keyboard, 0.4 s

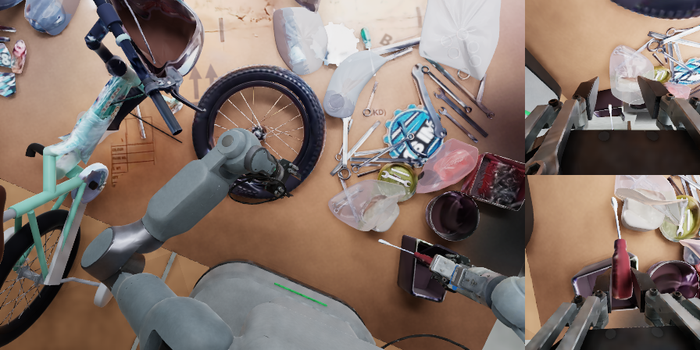R 451 1039 -188, -15 99 9, 39 -2 92, 24. L 86 1048 15, 47 85 -24, 46 0 89, 46. Camera 1304, 0 100 5, 100 0 0

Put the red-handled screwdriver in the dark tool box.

R> d78 r14 s61 k5 q4 l12 x24
